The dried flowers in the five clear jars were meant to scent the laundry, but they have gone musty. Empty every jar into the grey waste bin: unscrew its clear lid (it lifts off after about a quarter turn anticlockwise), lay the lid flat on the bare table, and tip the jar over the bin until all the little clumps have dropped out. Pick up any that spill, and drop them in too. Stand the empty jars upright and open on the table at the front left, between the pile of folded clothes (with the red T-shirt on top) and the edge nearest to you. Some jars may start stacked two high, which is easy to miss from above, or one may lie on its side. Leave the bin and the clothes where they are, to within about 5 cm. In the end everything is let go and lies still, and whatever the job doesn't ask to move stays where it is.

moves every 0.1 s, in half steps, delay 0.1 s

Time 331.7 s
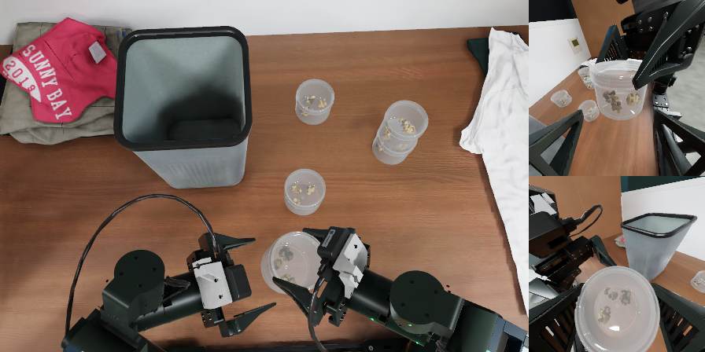C569 R508657281416528547552512584083 L501666277590530532530511405095

R509508507500506498490 L552526522494490504500
R507510508500506498490 L536522522494492504500
R507510508498506498490 L525514516496494502500
R509510507498506498490 L511506509500494500460
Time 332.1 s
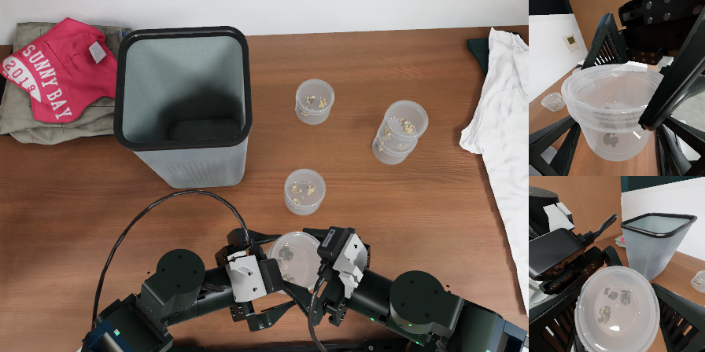C569 R508657281416528547552512584083 L509669280589532531530509405095

R509510507500506498490 L504502504500496500460
R504510502500502498490 L502498498502502500460
R502510496502496498490 L505496490504508500460
R495516488504482496490 L507484483504520498460
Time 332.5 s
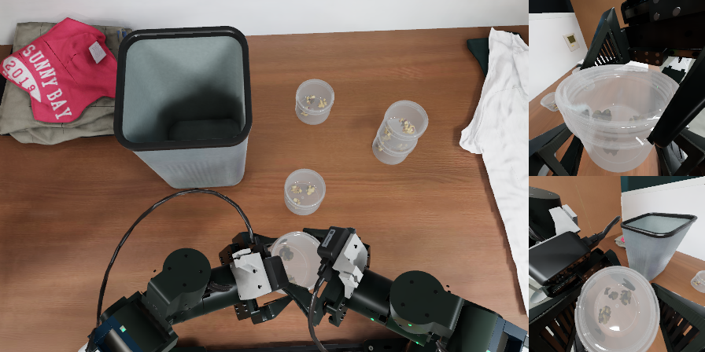C569 R508657281416528547552512584083 L510670280589532532531509405080

R488522479506466494490 L508470477504530496490
R486518471512446495490 L510468471504548496490
R485516465516430497490 L508468469504560496490
R489508461524418496490 L508468469504570494490
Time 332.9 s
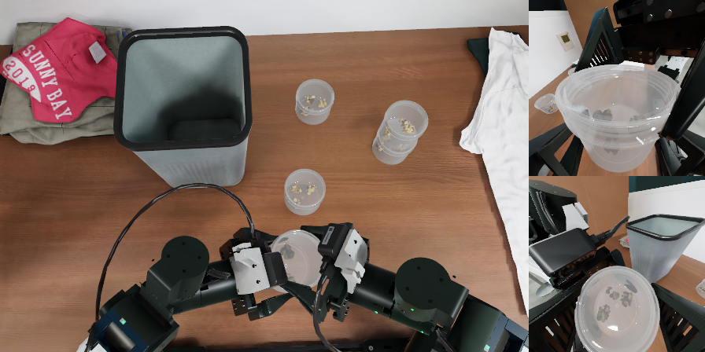C569 R507657282412527539543511590083 L510669281591534524523506403080

R495498456532410498490 L508468467505574490490
R499490456540406501490 L508462467509576485490
R501482460547404507490 L506460472511574481490
R502478466545412511490 L504456478510566477490
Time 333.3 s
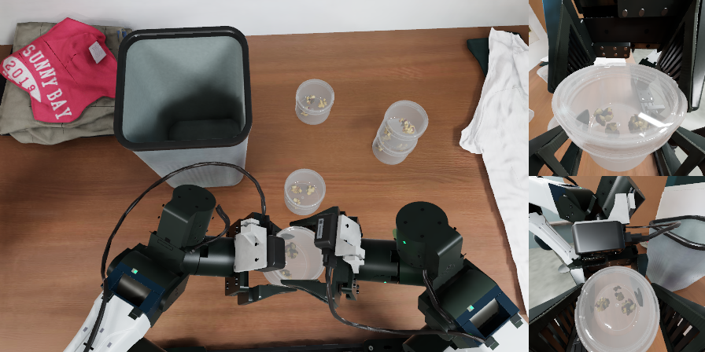C569 R507659281405530504505504600083 L510672280591540491493495400080

R504478478541424515490 L505458488510558475490
R505480488531444516490 L506456494510544475490
R504480498525464516490 L506454506512532475490
R506476500519480515490 L504462506512520477490
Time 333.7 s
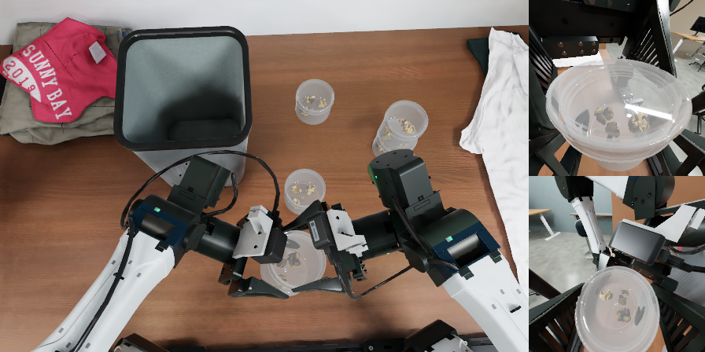C569 R507658279408530474473499596083 L510672278587537467471484406080

R508474501513490511490 L504478504511512479490
R510472505504504504490 L500490502507502487490
R511474511496516496490 L496496504504494494490
R517490509488528495490 L494498500504488496490
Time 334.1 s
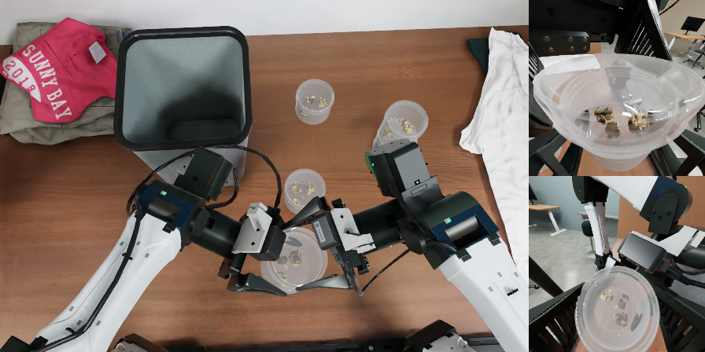C569 R507655279408528473470494595083 L510672279587535465467488406080

R520506505484536495490 L492492499504484496490
R538510495480538501490 L486492497502482500490
R553516490474536504490 L480498501500482502490
R573528511464544503490 L464484527497470510490
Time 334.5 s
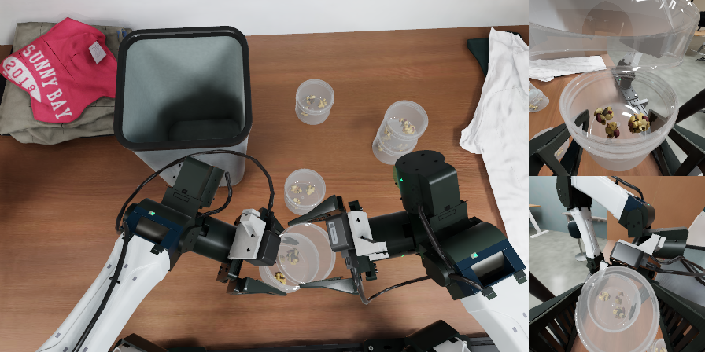C569 R511652280404526488485491598083 L509672279590534473474494404080

R584536530456552505490 L447470548495458516490
R589566568454560503490 L433442573491446519490
R589588598460564503490 L426412591491440517490
R582616604466558498490 L429382599491442509490
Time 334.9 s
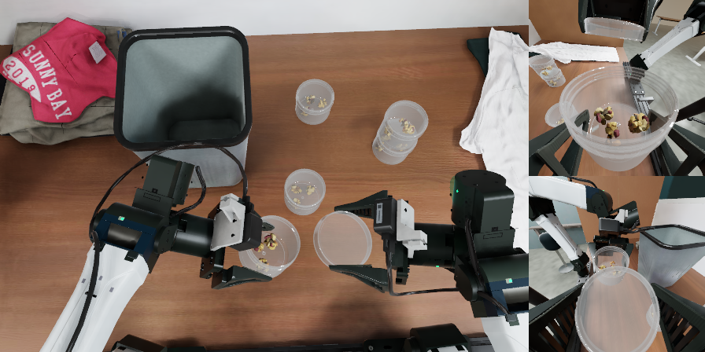C569 R525656289404524517518503598083 L500669287590543492498486401080

R573638599466552494490 L435370599488444501490
R564660588467548488490 L445368604477450490490
R562668580469546484490 L449368604467454480490
R559676572471546480490 L450386618452454471490
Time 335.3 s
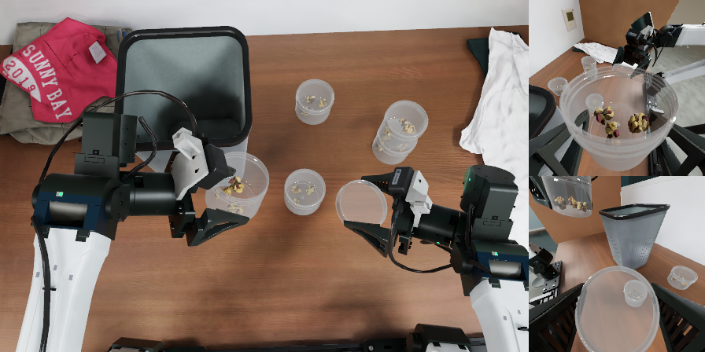C569 R536674307412528539543509590083 L490650304588545516528478406080

R561678566472546478490 L451400626443454466490
R556682560474544476490 L449424634431454459490
R556684554474544474490 L448438638425456455490
R551676542476540474490 L454454618412454452490
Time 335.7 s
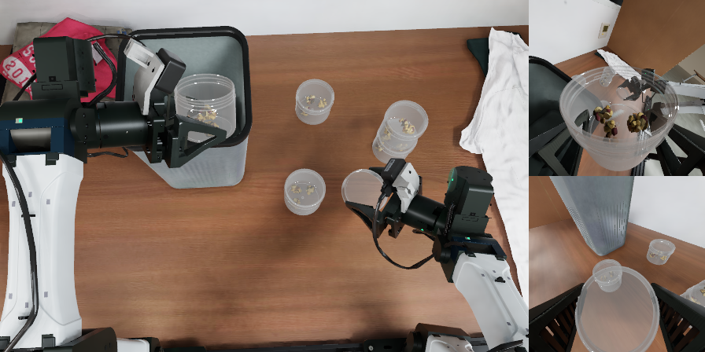C569 R544700323427540556562504578083 L480636331588539528547444431080

R546666531478538475490 L463462597406454451490
R533642510481528483490 L478466552394454447490
R521626490479520489490 L488468523384454446490
R512598477482512495490 L496472504378454447490
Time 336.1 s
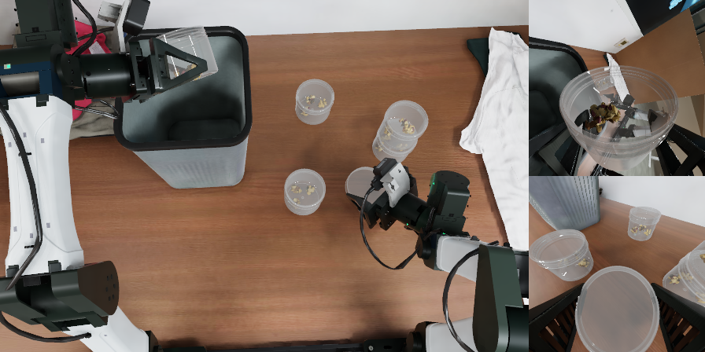C569 R549719331439547564572499569083 L475635344588536532545414473080

R506576473484508499490 L498474500376452447490
R504550472484506499490 L498480498372452447490
R504536472486506501490 L498482498372452445490
R502526474488506501514 L498480498382456448490
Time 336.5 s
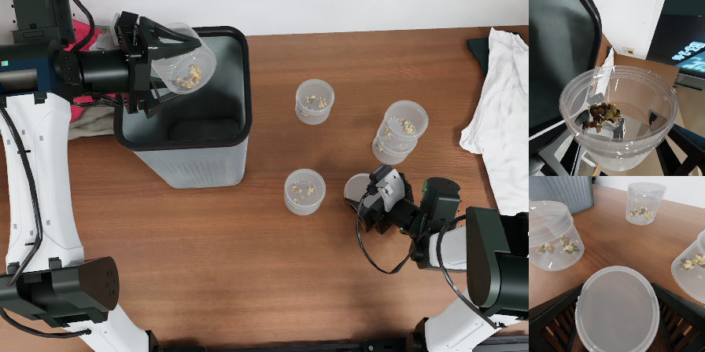C569 R550727331441549564574499568083 L475634344588536531518414547080

R502526472486504501513 L498482498390458454490
R502512474490502501512 L498486498417470466490
R502500476492500501500 L498488498444478476490
R519466491492514499500 L498490498469488486490
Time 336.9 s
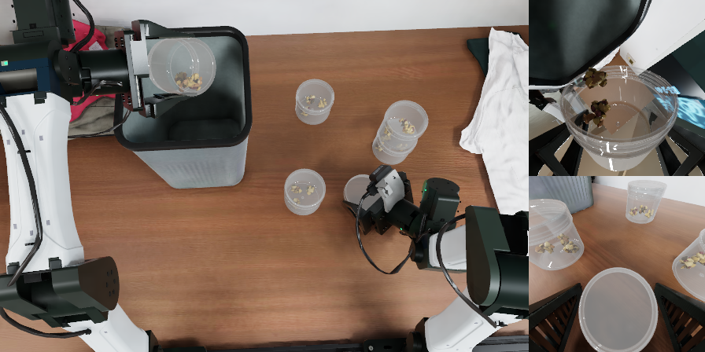C569 R550728330441550564574501567094 L475634344588535531496441580080

R537434507494526498500 L500494498485494493490
R558402522494558498500 L500496498494496496490
R572392529490584499500 L500498498
R585382534494606500500
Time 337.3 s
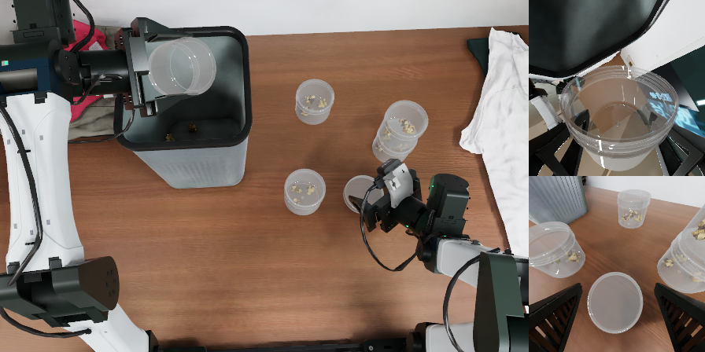C569 R554717330450554568582504557094 L475634345588536531490450586080

R593376542502618502500 L500492494
R598380551506622500500 L498486494
R600384557508620497500 L497484492
R583404562510600495500 L499484492
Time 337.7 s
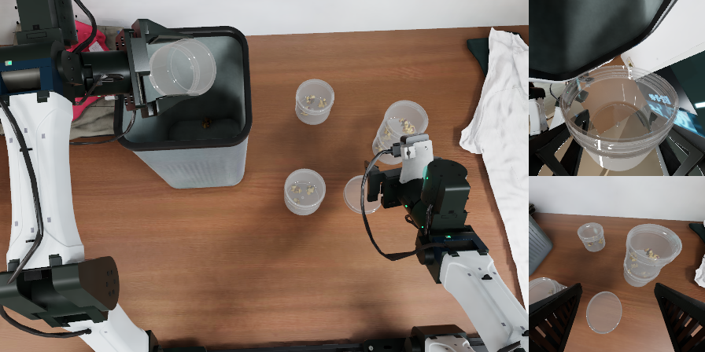C569 R561697337487554583599503514094 L475636345588536531489451587080

R563422562512580493500 L499484492
R543472541504554494500 L499484492
R532500524500536496500 L497484492
R527512506498522496500 L497484492
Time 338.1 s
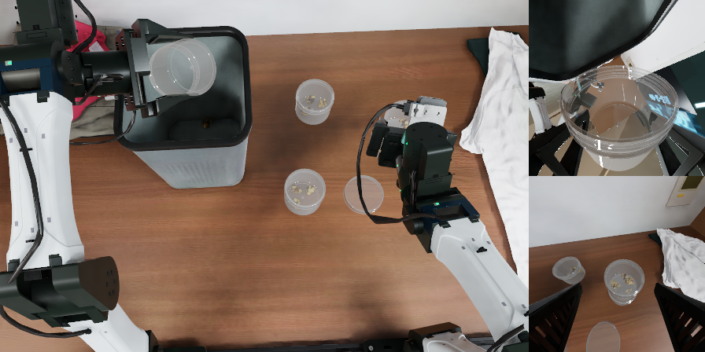C569 R566685348515549586598501482094 L475636345588536531489451587080

R518510501498514498500 L499484492
R514502499500510498500 L499484492
R512500499500508498500 L499484492
R512500499500508498500 L497484492
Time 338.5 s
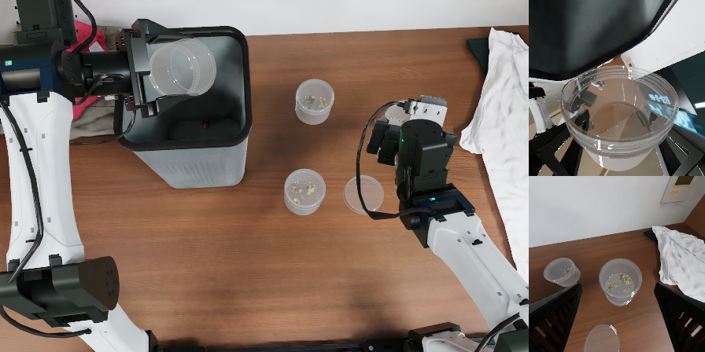C569 R567687349519550584598500478094 L475636345588536531489451587080

R512500499500508498500 L497484492
R512500499500508498500 L497484492
R512500499500508498500 L499484490
R512500497500508498500 L499484492
R510500497500506498500 L499484492
R508500497 L499482492
R506500498 L497482492
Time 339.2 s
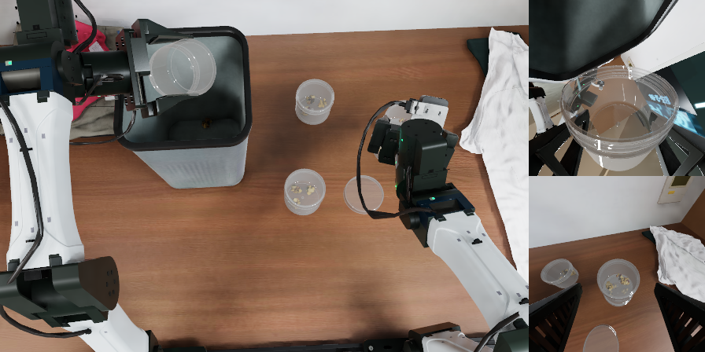C569 R568686349521550584597500476094 L475636345588536531489452587080

R506500498 L497482492
R506502498 L499482492
R506500498 L499482492
R506500498 L497482492
R506502498 L497484492
R506502498 L499482492
R506502498 L499482492
R506502498 L497484492
R506502498 L497482492
R507512508500502502500 L473482494527498512490
R505526518498500504500 L448480496550498523490
R506550528494500504500 L403474493579492541490
R508568531490498503500 L371466489600488553490
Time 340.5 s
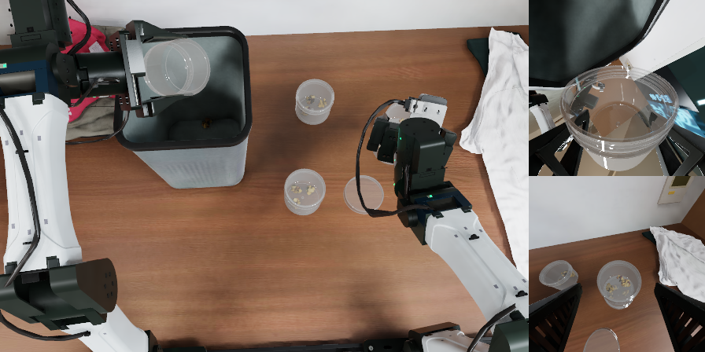C569 R568688351521550584597500475094 L471636346585537536491442581080

R511564537494496500500 L350472483609488566490
R511552541500496498500 L348482481608490575490
R511534537504494496500 L351514485598492583490
R510526531506494496500 L355538488591492590490
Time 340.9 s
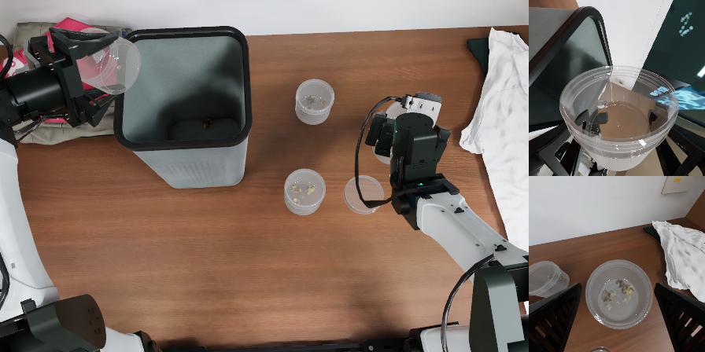C569 R570697357523550584596500473094 L445634346569534564508409540080

R505514518504494498460 L369570489579494593490
R503512508500494498460 L383590486569494595490
R500510500496494498460 L405612487557496592490
R500506500496496498460 L421626488551496591490
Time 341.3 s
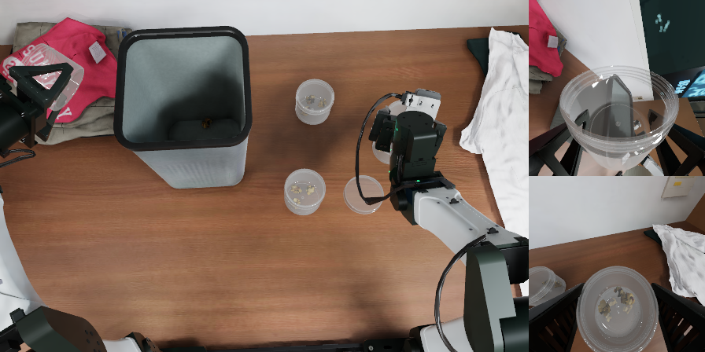C569 R571698360523547585596500474083 L422649347549530582548412504080

R500488498498496498460 L435646491540496585490
R500470496 L443662492530496582490
R497442492 L449664492524494581490
R497414492 L451672493520492579490
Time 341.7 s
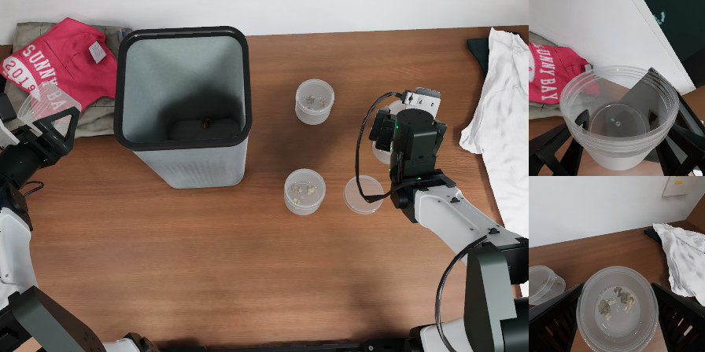C569 R571698359524550583596498474083 L411677346532527591583446486080

R496406498508496499490 L455678489514490577490
R494410502512496501490 L457674487512488577490
R496444500508496499490 L463660485507488568490
R498468498 L469650484502490556490
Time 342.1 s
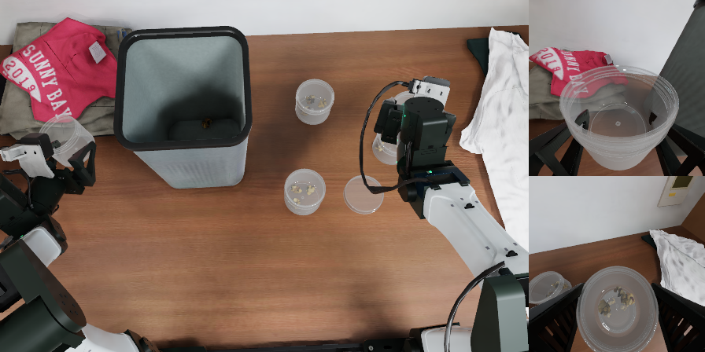C569 R571688359523549584596499474083 L407701345520525595597479486080

R496478496 L477622486499492538490
R494480496502494500490 L483600489498494524490
R485494481498490500490 L480562501501496518490
R474504466496484500490 L475540512505498514490
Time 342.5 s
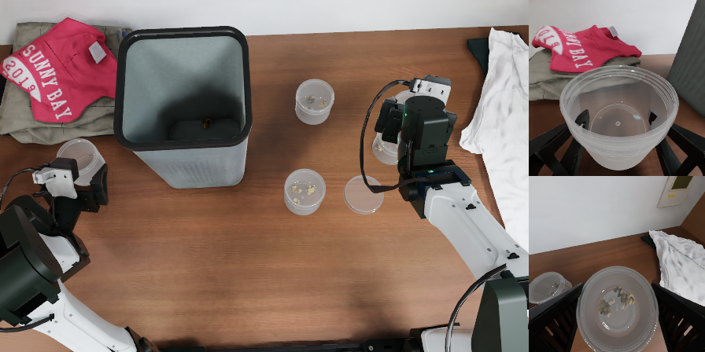C569 R571688359523549584596499474083 L405721344512527596599497488080

R452492443496474502490 L475520514507498512490
R436490420494466504490 L475506514507498510490
R423482409496460506490 L481496509505498508516
R421478407500458506490 L482494507505498508516
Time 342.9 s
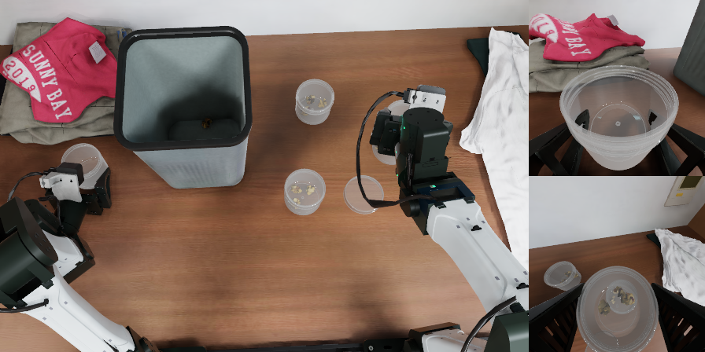C569 R564684350513550585599501485083 L404726344511527596599499488080

R419482403500456506490 L494490494502502504514
R419488403498456506490 L505488482500506502500
R419490403498454506490 L505468464500506502500
R421490403500454506490 L504444450502508504500
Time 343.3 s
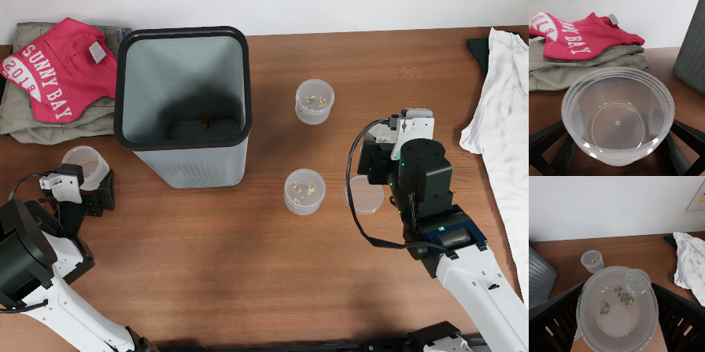C569 R553678337496549587600504502083 L405726343512528595599498488094

R421490401500454506490 L504416442507510512500
R423492401500454506490 L510398437509514519500
R425492403502452506490 L543392433512524525500
R427494403502452506490 L573390433512534529500
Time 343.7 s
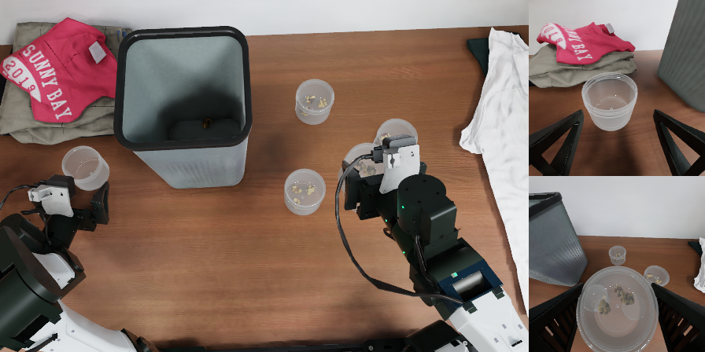C569 R539671321472544585596509527083 L407714330515530594599498485094

R425492403502450504490 L610398434512544527500
R425488403502450506490 L628400435516550525500
R427474403507450508490 L634404436518550521500
R431458403511450509490 L638408438517552519500
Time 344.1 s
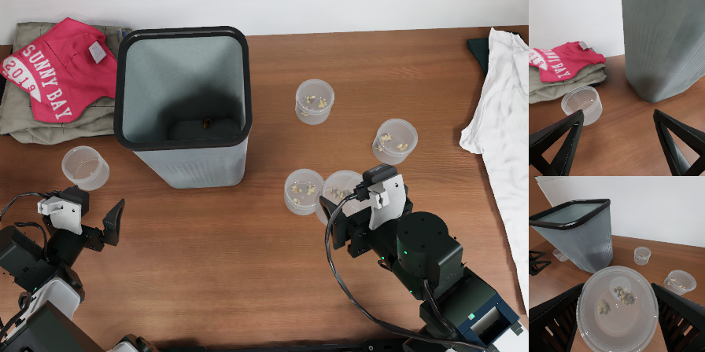C569 R529666308452540578587511548083 L423702320530532590595501468094

R433456403513448509490 L636402438519550517500
R435456402513448509490 L632394438521550515500
R437474408511450507490 L628392437521550513500
R440494416508454505490 L628392433521550511500
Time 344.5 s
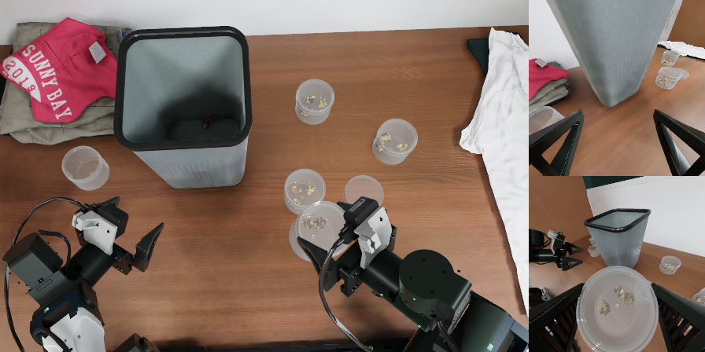C569 R518660292431532564571512570083 L447690307551532580584501445094

R452504441506466504490 L625402427517548509500
R461516463504476502490 L621410421511546507500
R476524480502486498490 L614412416510548505500
R485526487500490496490 L608416412508550503500
